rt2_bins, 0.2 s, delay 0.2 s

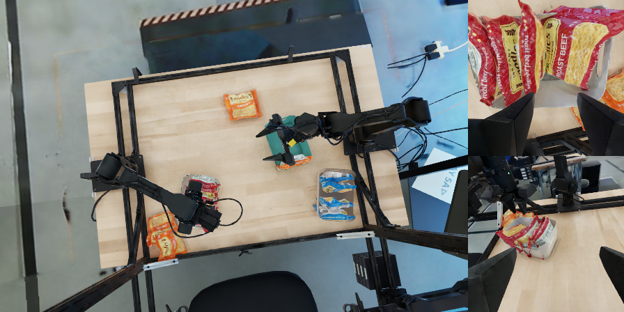R -18 -54 252, -16 91 -37, 98 10 -18, 79. L -175 221 154, 3 4 -100, -93 36 -1, 40. Camera -209 74 1448, 15 -2 -99, -15 -99 0

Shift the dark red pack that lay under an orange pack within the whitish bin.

0 128 128 128 128 128 128 0 130 127 129 127 128 132 128
